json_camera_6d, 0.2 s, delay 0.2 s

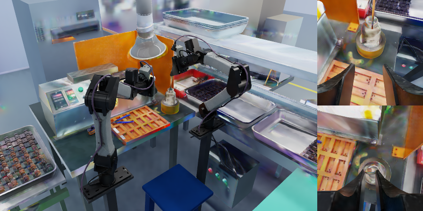R 81 -185 1413, -70 16 69, 62 -33 71, 15. L -34 -86 1324, 57 -24 78, 81 29 -50, 44. Camera 828, 0 -85 -52
{"right": {"position": [0.081, -0.185, 1.413], "rotation": [-0.343, -0.930, -0.136, 0.624, -0.334, 0.707], "gripper": 0.015}, "left": {"position": [-0.034, -0.086, 1.324], "rotation": [0.110, -0.925, -0.363, 0.812, 0.294, -0.505], "gripper": 0.044}}

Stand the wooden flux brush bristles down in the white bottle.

{"right": {"position": [0.081, -0.139, 1.446], "rotation": [-0.359, -0.918, -0.167, 0.667, -0.377, 0.642], "gripper": 0.000}, "left": {"position": [-0.034, -0.086, 1.324], "rotation": [0.110, -0.925, -0.363, 0.812, 0.294, -0.505], "gripper": 0.044}}
